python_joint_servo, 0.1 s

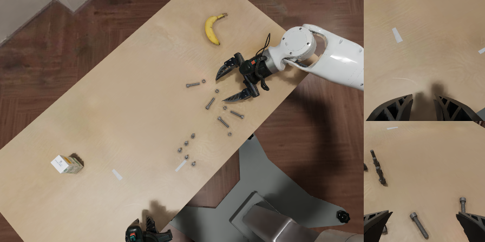R joints -47 -44 42 -69 29 14 55, 535 -156 110, 31 73 -61, 92 -38 2, 70. L joints 6 -3 15 -115 -83 41 4, 408 303 132, 45 -22 -86, -44 -90 0, 21. Camera 409 138 892, 17 -15 -97, -69 -73 -1
right.servo_j([-0.822, -0.772, 0.731, -1.204, 0.502, 0.248, 0.953])
right.gripper.move(0.070)
left.servo_j([0.110, -0.052, 0.253, -2.012, -1.455, 0.708, 0.070])
left.gripper.move(0.021)

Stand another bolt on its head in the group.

right.servo_j([-0.834, -0.865, 0.694, -1.054, 0.467, 0.145, 0.947])
right.gripper.move(0.058)
